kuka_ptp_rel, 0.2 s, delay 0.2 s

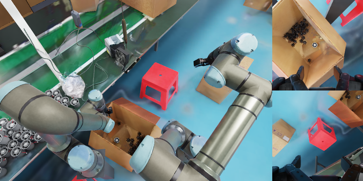R joints 45 -128 111 -96 -72 -40, 372 -366 1150, 48 -3 -88, 1 100 -3, 88. L joints 55 -84 150 -158 -90 -49, 322 241 692, 0 0 -100, -25 97 0, 68. Camera -157 32 1779, 54 -3 -84, -8 -100 -1

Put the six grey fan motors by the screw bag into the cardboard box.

L: PTP_REL {A1 5.90, A2 -5.82, A3 -4.50, A4 10.39, A5 0.01, A6 1.49}
L: GRIP(68.3)
